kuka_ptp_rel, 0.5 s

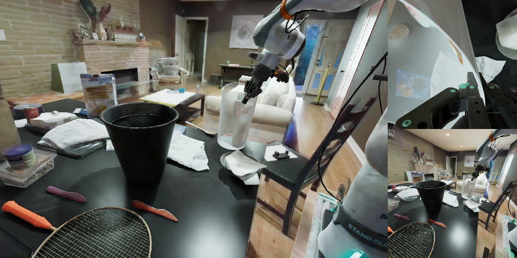R joints -20 0 -22 -125 26 130 -103, 463 -327 293, 32 16 -93, -70 70 -12, 6. Camera 159 505 522, 52 -74 -41, -80 -59 6

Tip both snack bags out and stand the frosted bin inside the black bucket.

PTP_REL {A1 -0.74, A2 -5.25, A3 -0.27, A4 2.27, A5 -2.03, A6 -5.83, A7 3.25}
GRIP(0.4)
